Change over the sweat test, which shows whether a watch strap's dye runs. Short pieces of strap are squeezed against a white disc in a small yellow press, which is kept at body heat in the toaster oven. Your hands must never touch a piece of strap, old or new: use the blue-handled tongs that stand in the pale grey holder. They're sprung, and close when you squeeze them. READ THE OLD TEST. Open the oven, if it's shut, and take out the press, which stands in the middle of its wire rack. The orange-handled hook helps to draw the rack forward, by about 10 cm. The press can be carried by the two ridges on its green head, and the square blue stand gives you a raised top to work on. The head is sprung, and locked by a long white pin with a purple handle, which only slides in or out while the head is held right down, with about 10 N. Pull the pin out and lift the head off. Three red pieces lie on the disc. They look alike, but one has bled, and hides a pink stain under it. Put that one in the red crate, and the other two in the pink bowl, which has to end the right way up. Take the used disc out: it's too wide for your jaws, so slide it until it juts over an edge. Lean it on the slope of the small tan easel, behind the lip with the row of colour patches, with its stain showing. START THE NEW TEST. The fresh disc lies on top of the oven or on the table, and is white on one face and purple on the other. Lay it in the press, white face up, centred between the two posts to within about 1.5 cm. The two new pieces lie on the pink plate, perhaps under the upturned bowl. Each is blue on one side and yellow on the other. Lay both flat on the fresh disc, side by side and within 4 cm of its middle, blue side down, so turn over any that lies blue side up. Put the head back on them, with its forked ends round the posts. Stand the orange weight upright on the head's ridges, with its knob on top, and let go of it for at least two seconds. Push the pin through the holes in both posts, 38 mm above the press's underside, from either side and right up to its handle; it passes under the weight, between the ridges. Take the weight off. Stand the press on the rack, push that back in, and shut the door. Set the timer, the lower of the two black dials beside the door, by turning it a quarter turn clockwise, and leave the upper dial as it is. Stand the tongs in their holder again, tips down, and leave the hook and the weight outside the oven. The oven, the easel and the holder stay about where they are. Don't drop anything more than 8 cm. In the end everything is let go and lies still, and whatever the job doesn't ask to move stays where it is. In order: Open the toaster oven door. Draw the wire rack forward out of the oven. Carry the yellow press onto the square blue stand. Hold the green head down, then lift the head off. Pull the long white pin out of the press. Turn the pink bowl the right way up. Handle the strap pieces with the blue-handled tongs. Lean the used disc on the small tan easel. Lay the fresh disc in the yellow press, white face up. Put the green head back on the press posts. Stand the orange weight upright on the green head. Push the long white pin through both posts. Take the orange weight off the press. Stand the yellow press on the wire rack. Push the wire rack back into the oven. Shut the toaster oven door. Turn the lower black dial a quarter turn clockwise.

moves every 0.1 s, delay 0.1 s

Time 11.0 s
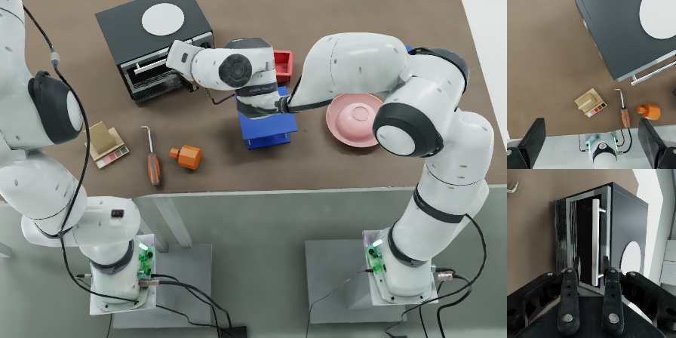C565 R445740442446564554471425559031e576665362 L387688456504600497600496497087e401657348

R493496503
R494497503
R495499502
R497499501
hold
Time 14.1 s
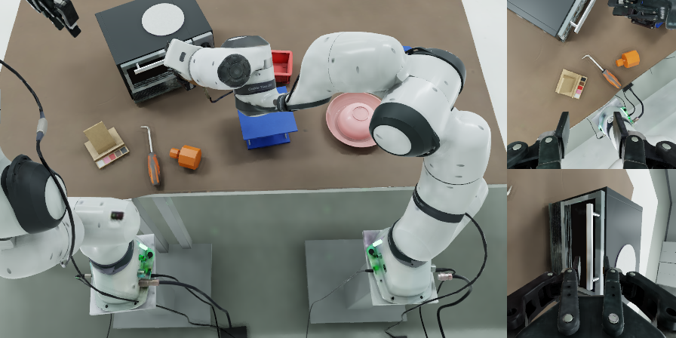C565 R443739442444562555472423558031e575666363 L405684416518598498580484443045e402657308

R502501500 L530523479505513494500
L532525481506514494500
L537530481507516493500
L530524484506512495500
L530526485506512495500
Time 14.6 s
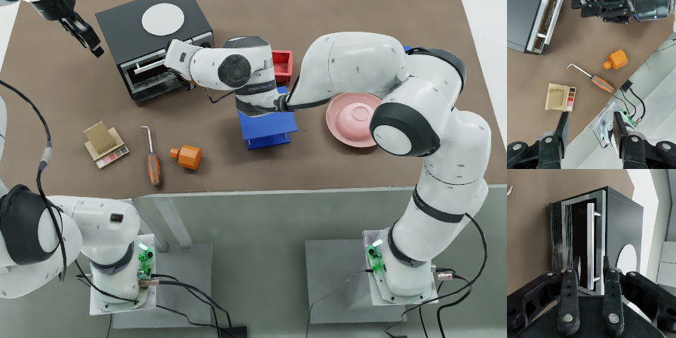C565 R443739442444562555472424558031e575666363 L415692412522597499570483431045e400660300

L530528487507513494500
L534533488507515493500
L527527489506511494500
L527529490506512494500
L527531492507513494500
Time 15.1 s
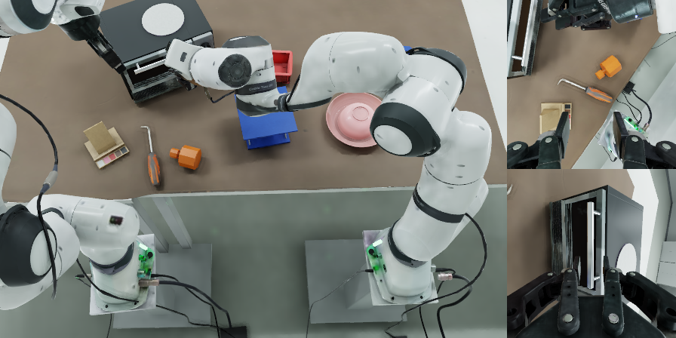C565 R443739443445562555472424558031e576665363 L425703410527596500558484420045e398663294

L531535493508516493500
L524527493506512494500
L524529494506512494500
L524530496507513494500
L527535498508515493500
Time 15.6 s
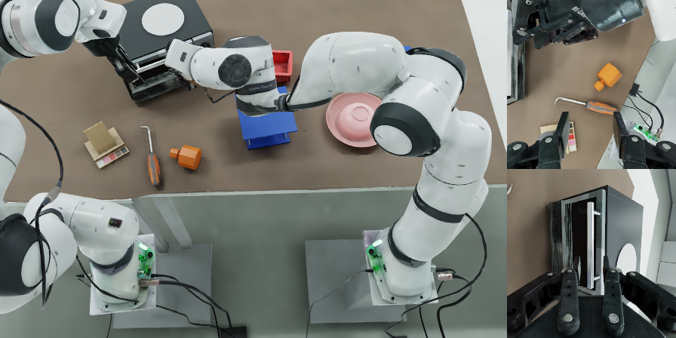C565 R443739443445562555472424558031e576665363 L432714411530595500545486412045e396664292

L522527496507511494500
L521529497507511494500
L521530499508512494500
L522532501508513493500
L519527499506511494500
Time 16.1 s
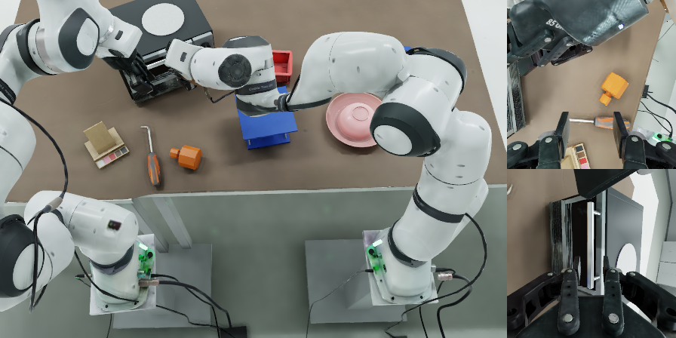C565 R443739443445562555472424558031e576665363 L440728413534594503529492405045e393664293

L516524500505510494500
L514520502505509494500
L513518503505509494500
L513516503504508495500
L512513503503506495500
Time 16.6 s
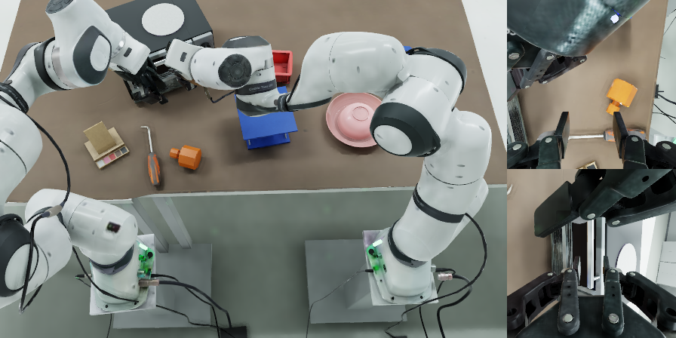C565 R443739443445562555472424558031e576665363 L444736414537593504518497402045e392663294

L511511503502505495500
L510509503502505495500
L509508503502505496500
L509508503502505496500
L509508503502504496500
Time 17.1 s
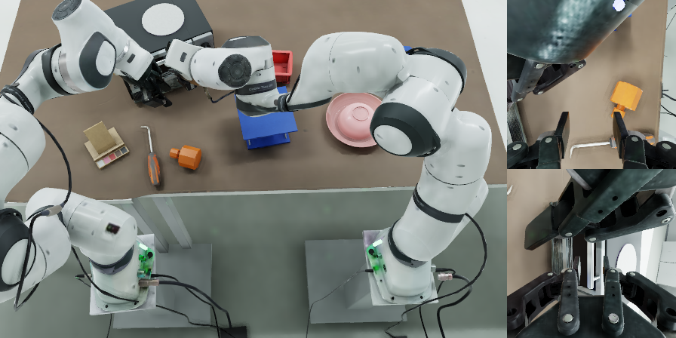C565 R443739442444562555472424558031e576665363 L445740414539592504514499401045e391663296

L509505502502503496500
L507503501501502496500
L506500500501502496500
L506499500501501496500
L506499500501501496500
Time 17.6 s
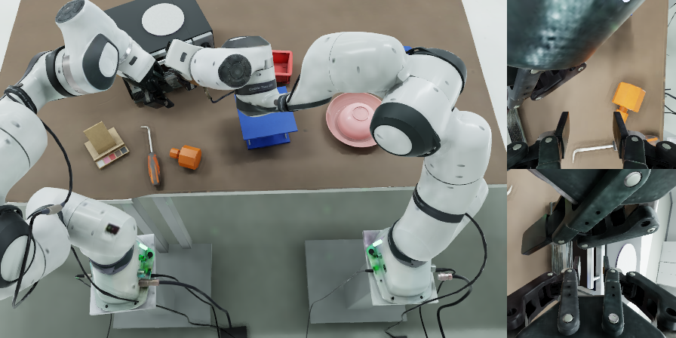C565 R443739442444562555472424558031e576665363 L446742415539592504512499401045e391662297

L506499500501501497500
L504500500
L503500500
hold
hold
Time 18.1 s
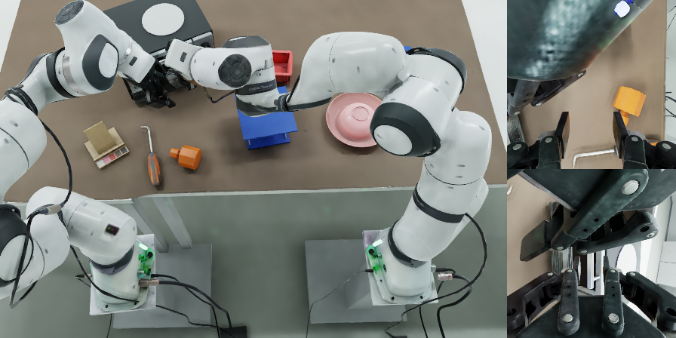C565 R443739442444562555472424558031e576665363 L448742415541591504511500401045e390662297

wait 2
R508505508
R516509516
R510515521
R501520522
R490522520
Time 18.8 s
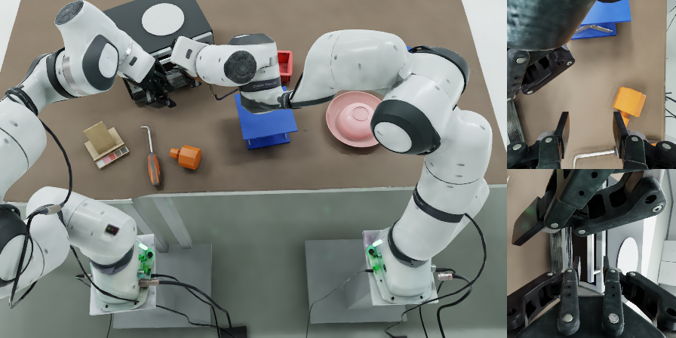C565 R447741447445563555472424559031e576666365 L448742415542591504511500401045e390662297

R481523519
R478519519
R477515518
R479512517
R480510516
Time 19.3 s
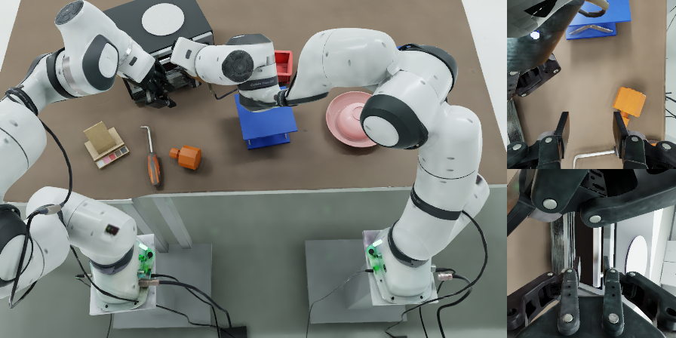C565 R444748451445564554471425559031e573670369 L448742415542591504511500401045e390662297

R481509515
R481509514
R483507512
R486505510
R487503508502500501487
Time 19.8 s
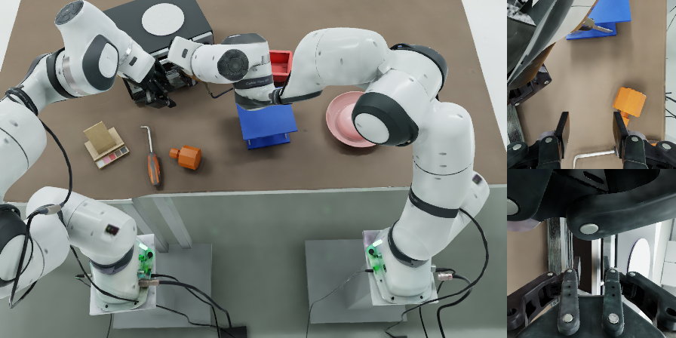C565 R442750453445564554471425559031e570672371 L448742415542591504511500401045e390662297

R489502507502500501487
R491505501503500501487
R494509495
R497513488
R501515484501500502500
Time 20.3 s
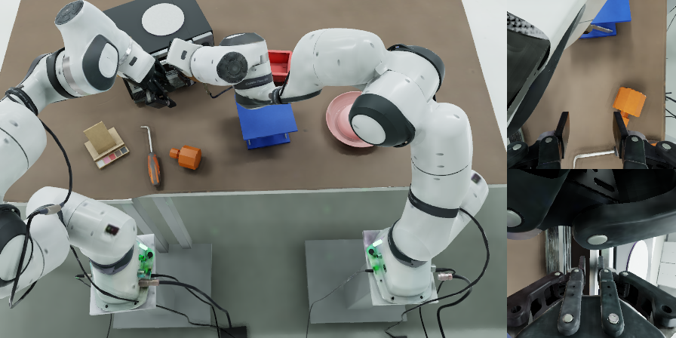C565 R441751453444562555471423557018e569673371 L448742415542591504511500401045e390662297

R504517480
R508519477500501501500
R512520476
R514520475500502501500
R516520475
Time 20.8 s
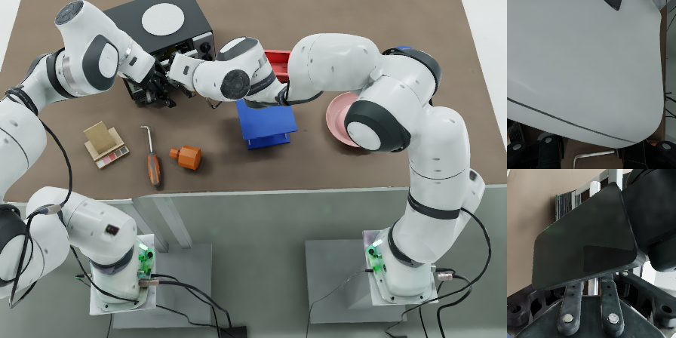C565 R441756447443560556471422555018e567673368 L448742415542591504511500401045e390662297

R516523475501502501500
R516524478
R515523481502503501500
R513522485503504502500
R511521486503503502500
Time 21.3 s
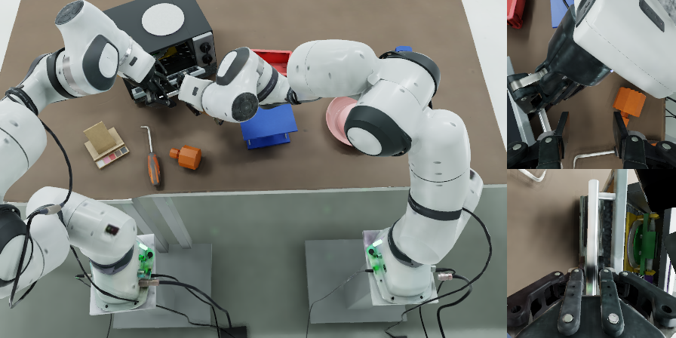C565 R446767439442560555471421555018e566672366 L448742415542591504510500401045e390662297

R508522488503503502500
R506523490503503502500
R504522494503503503500
R502521497503502503500
R500519500502502503500
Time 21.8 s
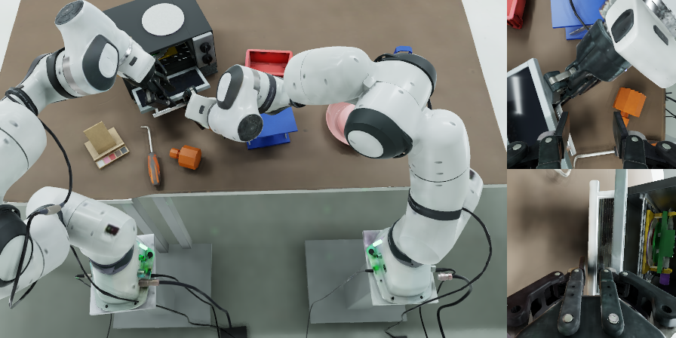C565 R449776434442558558472420553018e565672365 L448741415542591504510500401045e390662297

R499517503502502503500
R499510504501502503500
R498505504501502503500
R501498500501502502500
R505494496501502502500
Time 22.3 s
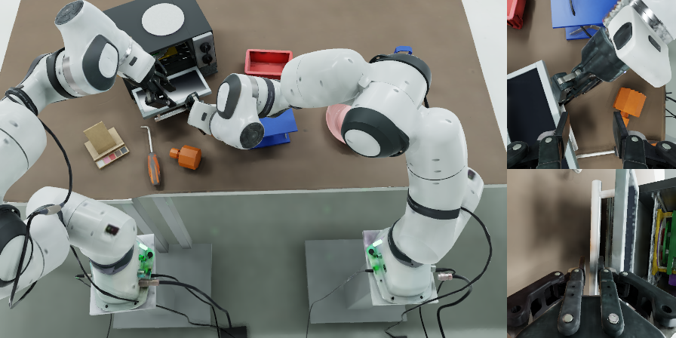C565 R449781433442557558472419552018e564673366 L448741415542591505510500401045e390662297

R508490493501502502500
R512486489501502502500
R515482486501502502500
R518479483501502502500
R516480486501502502500
R512483492501503503500
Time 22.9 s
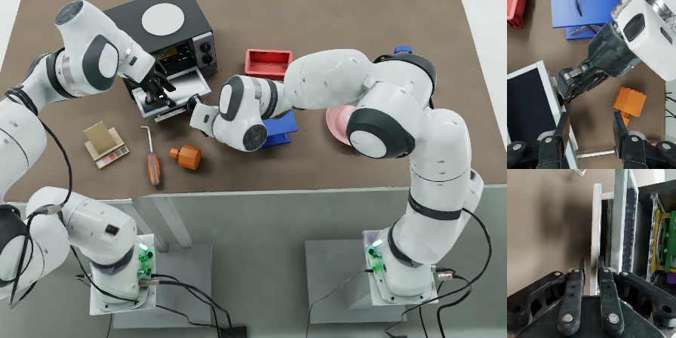C565 R452779430442557558471419551018e566671365 L448741415542591505511500401045e390662297

R508487496501503503500
R505490499501503503500
R504492500501503503500
R503492501501503503500
R503493500501502502500
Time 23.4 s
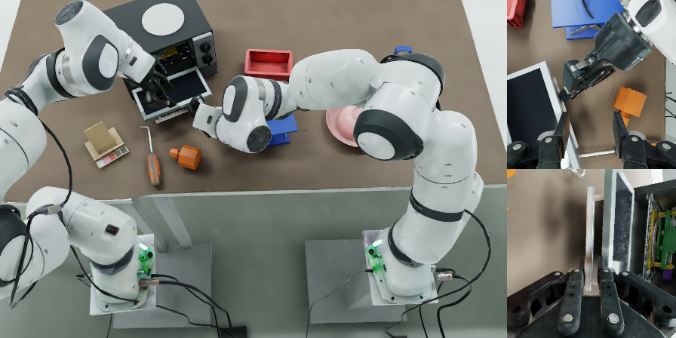C565 R453777429442556559473419552018e568669363 L448741415542591505511500401045e390662297

R503495500
R502497500
hold
hold
hold
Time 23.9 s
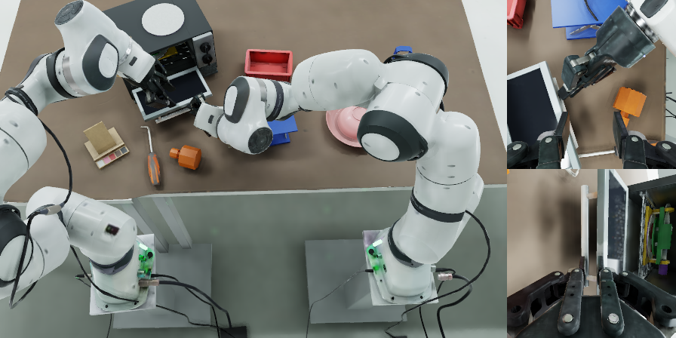C565 R454775429442555560475418551018e570668362 L448741415542591505511500401045e390663297

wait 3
R497487503501502499508 L486494499
R495472506502504498508 L472489499500500501500
R492459509503505497507 L459483498
R493461508503504497500 L462483498500502502500
R488461513503504497500 L460481498500502502500
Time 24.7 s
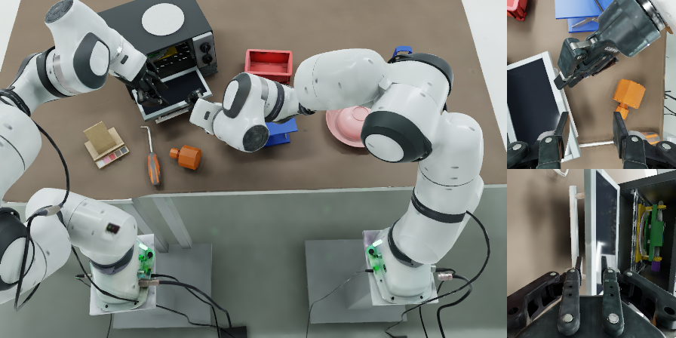C565 R453767431445555563476418551025e571667361 L440739415541591505513500401045e390664294

R485464518503505497500 L459481499500503503500
R480463522504506496500 L454481500500503503500
R481471519503504496500 L462484500500503503500
R476480523503504496500 L461484500500503503500
R472488529503504496500 L459483500500503503500
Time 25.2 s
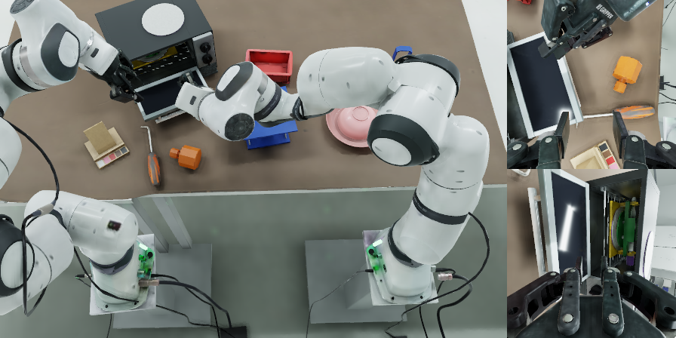C565 R449755436451554569477416550025e572666359 L427733414539592505513500401045e390665291

R466493536503505496500 L454482500500503504500
R466500531502503496500 L461484500500503503500
R465516530502503496500 L460484500500502503500
R465529528502504496500 L458483500499503503500
R465538529502505496500 L453482500499503503500
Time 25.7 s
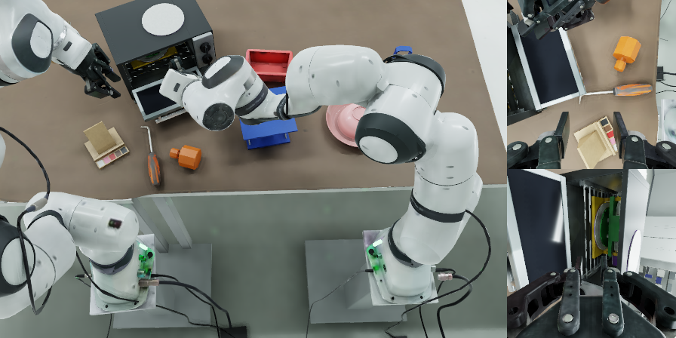C565 R443753446458552575478414547025e566671362 L413727413536593505513500401045e390666289

R468533524501503496500 L460485500499503503500
R470529523501502497500 L473490502499502502500
R473524524 L485496502499503502500
R476520526 L492500502499503502500
R477519528 L493502502499503502500
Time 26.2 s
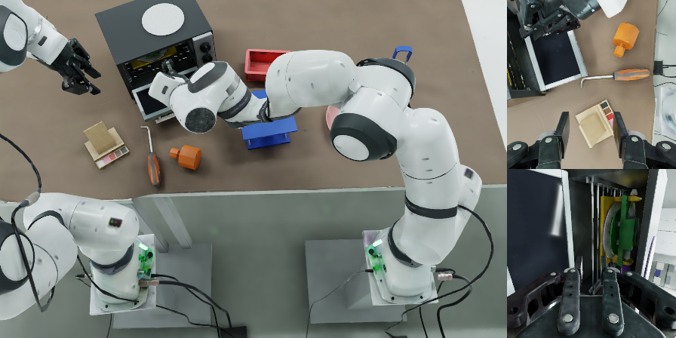C565 R436762453462551577479414547025e558679368 L405723412536593505513501401045e390666289

R477519528 L493502502499503502500
R477520528 L493502502499503502500
R477520526 L494501503499502502500
R478519523 L496500503
R481515517499497499500 L498500504
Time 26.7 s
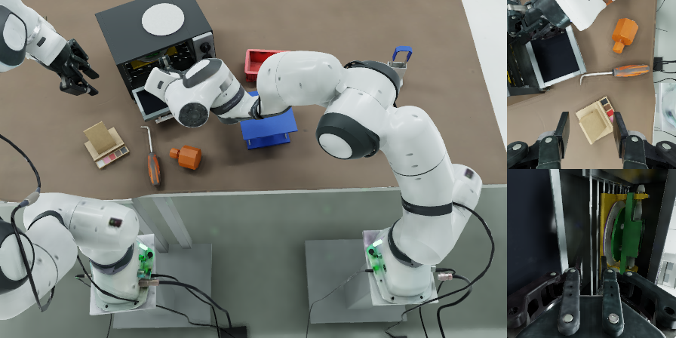C565 R433767461464550578479414546025e554686371 L403723412535594505511501401045e390666289

R483511510498497499500 L500500503
R485508506498497499500 L501500502
R487505503498497499500 L502500501
R488505502499497499474
R488506502498497499474
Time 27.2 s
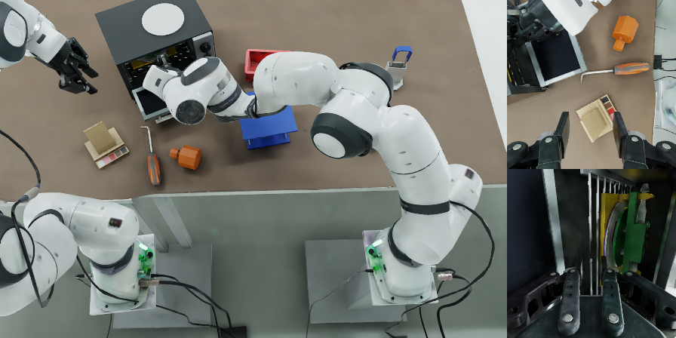C565 R431768463464551578479414546025e552689373 L403723413534594503511500401045e390665291

R490506503499497499475
R492505503500498499492
R495504501
R496504499
R497504497
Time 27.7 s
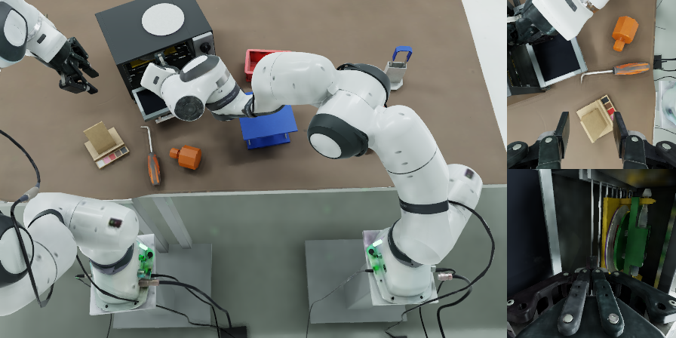C565 R429769465462551577478414546002e551691374 L403723413534594503510500401045e390665291

R497504496
R497504496
R497504496
R497504496
R499504492
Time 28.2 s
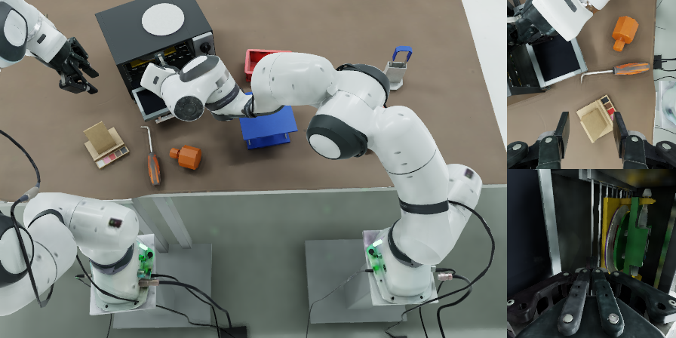C565 R429769465462551577477414546002e551691374 L403723413534594503510500401045e390665291

R501504488
R503504484498500499498
R505504480
R507504476
R509504472497500499498
R510504468496500498498
R512504464495500498498
R514504461494499497498
R515504459493499497498
R515504458492499496498
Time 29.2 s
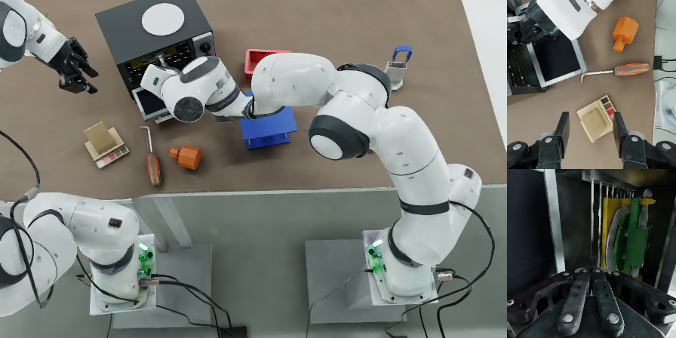C565 R430769462464553577478415548002e551690373 L403723413534594504511500401045e390665291

R515505458492498496498
R515505458492498496498
R515505458492498496498
R515505458492498496498
R516505458492498496498
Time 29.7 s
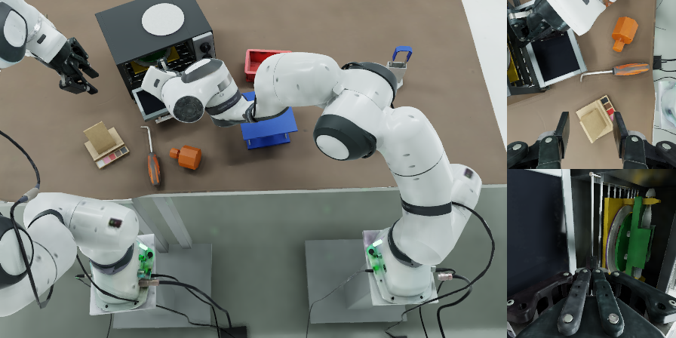C565 R433769457465558574475419553002e553686371 L403723413534594503511500401045e390665291

R516505458492498496498
R516505458492498496498
R516505457492498496498
R517505457492498496498
R515505461493498496498
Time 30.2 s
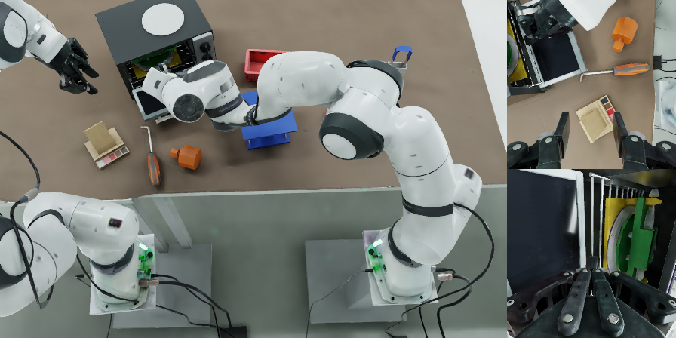C565 R435769453467563570474422557002e555683370 L403723413534594503511500401045e390666291

R515505462493498496498
R515505463493498496498
R515505463494498496498
R515505463494498497498
R515505462494498497498
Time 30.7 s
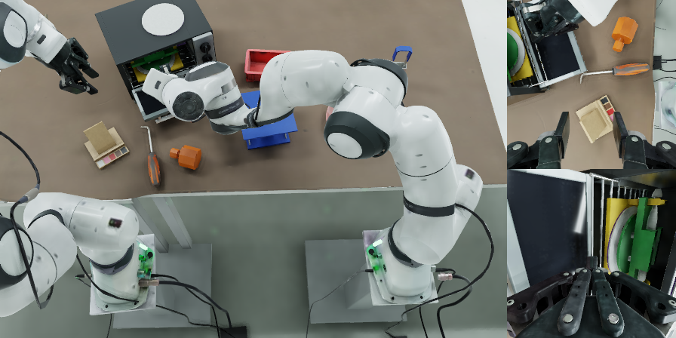C565 R436769449468566568472425560002e557681369 L403723413534594503511500401045e390666290

R516505462494498496498
R515505464494498496498
R514506467495498497498
R513505469496498497498
R512505471497498497498
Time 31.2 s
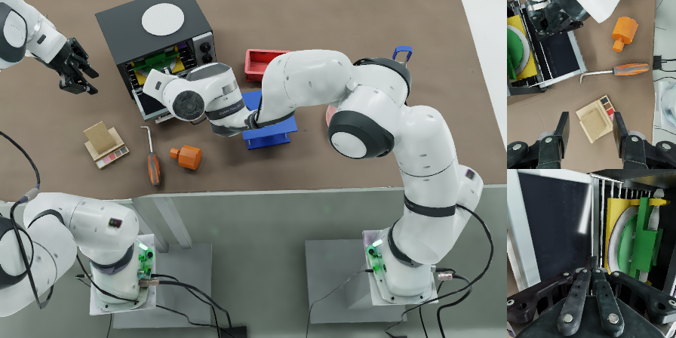C565 R437769447468568566472427562002e558680369 L403723413534594503511500401045e390666290

R512505471497498497498
R512506471497498497498
R512505471497498497498
R512505471497498497498
R512505471497498497498
R512505471497498497498
R512505471497498497498
R512505471497498497498
R512505472497498497498
R500500500500500500498
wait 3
R501500496
R503500493
R505500489
R506500486
R508500483
R509500480
R510500479
R511500476
R512500473
R513500472
R513500472
R513500472
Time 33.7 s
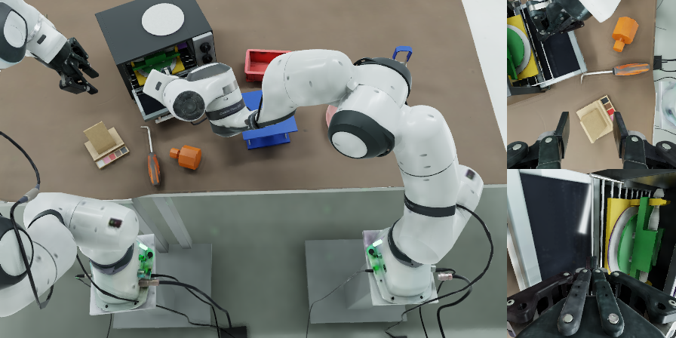C565 R437769447468568566472427562002e558680369 L403723413534594504511500401045e390666290

R512500473
R512500474
R511500475
R511500475
R511500475
R511500475
R511500475
R511500475
R511500475
R511500475
R511500475
R511500475
R500500500
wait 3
R501500497
R503500494
R504500491
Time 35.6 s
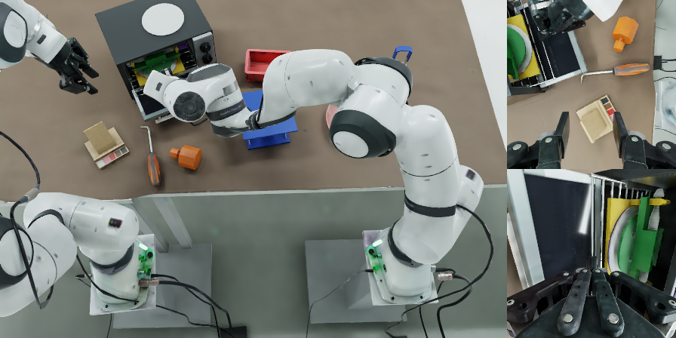C565 R437769446468569566472427562002e559679369 L403723413534594504511500401045e390666290

R506500488
R506500487
R507500485
R508500482
R508500481
R510500479
R511500476
R511500475
R511500475
R511500475
R511500475
R511500475
R511500475
R511500475
R511500475
R511500475
R511500475
R511500475
R511500475
R511500475
R511500476
R500500500
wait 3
R498501496
R497503492
R497503488
R497504484
R499504481
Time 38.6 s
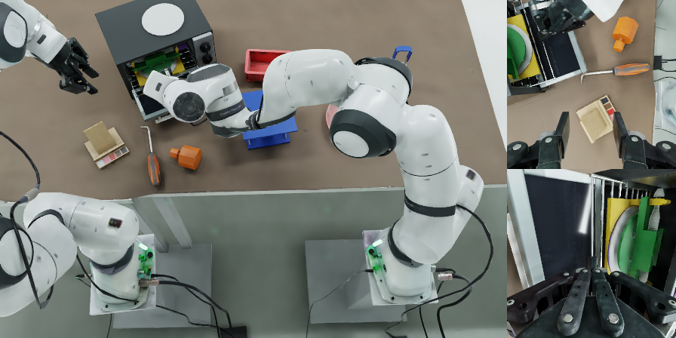C565 R437769446469568566472427562001e559679369 L403723413534594504511500401045e390666290

R500504477
R500504477
R502504474
R503504471
R504504470
R505504467
R506504465
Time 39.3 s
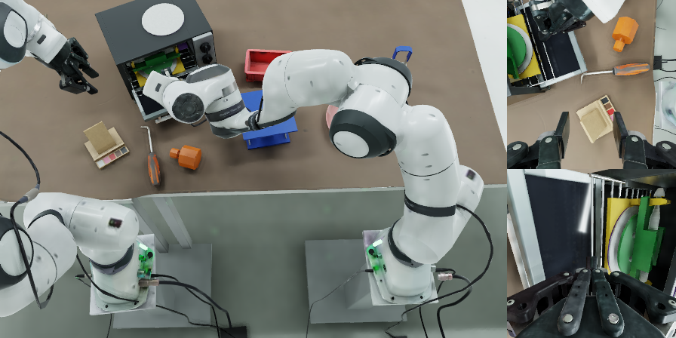C565 R438769446469568566472427562001e559679369 L403723413534594504511500401045e390666290

R507504463
R507504463
R507504463
R507504464
R507504464
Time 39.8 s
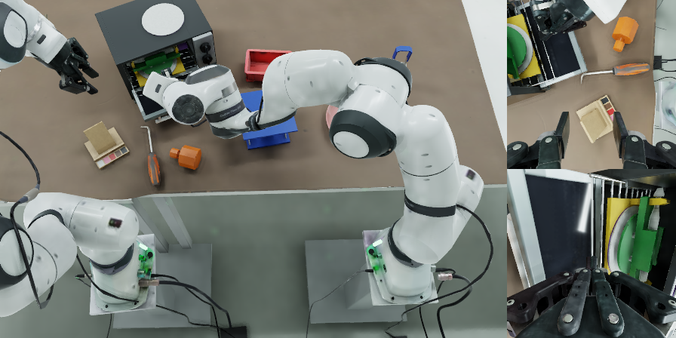C565 R438769446469568567472426562001e559679369 L403723413534594504511500401045e390666290

R507504464
R507504464
R507504464
R506504464
R506504464
R506504464
R506504464
R506504464
R506504464
R500500500500500500499
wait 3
R500501502500498500499
R501501505500497500499
R501502508500495500499
R501503510500494500499
R501503508500495500499
R502503506
R502503503
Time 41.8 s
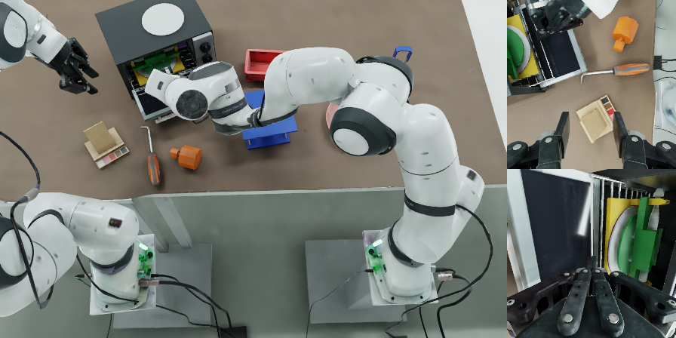C565 R437769447467568565470427561001e559680370 L403723413534594504511500401045e390666290

R503503502
R503504502
R503504502
R503503502
R503504501
R503504501
R503503501
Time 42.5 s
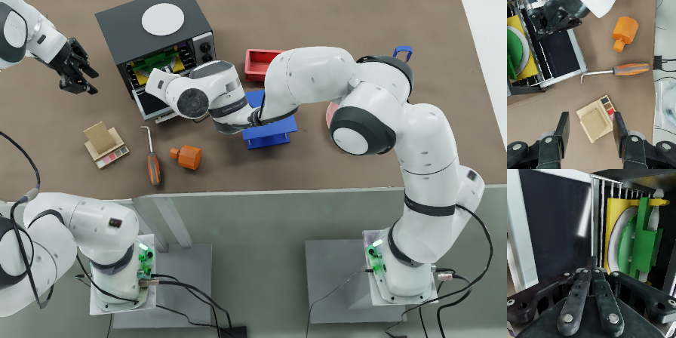C565 R437769448466568565470427561000e559680370 L403723413534594504511500401045e390666290

R503503501
R503503501
R503503501
R504503497
R506503493
R507502489
R509502485501500500499
R510502481
R512501477
R513501474
R514501472
R516501473
